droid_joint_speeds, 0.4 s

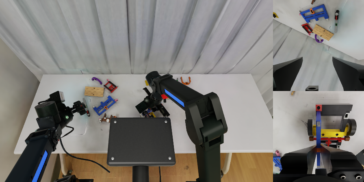R joints 23 126 90 -52 -11 -100, 372 -59 106, -3 15 -99, -84 -54 -6, 8. L joints 15 68 32 -7 17 -15, 323 287 210, 75 -9 -65, -23 90 -38, 62. Camera 21 13 852, 52 1 -85, 2 -100 0

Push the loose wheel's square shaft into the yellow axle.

[0.00, 0.02, -0.01, 0.02, -0.01, -0.01, 1.00, 0.00, 0.00, 0.00, 0.00, 0.00, 0.00, 0.25]
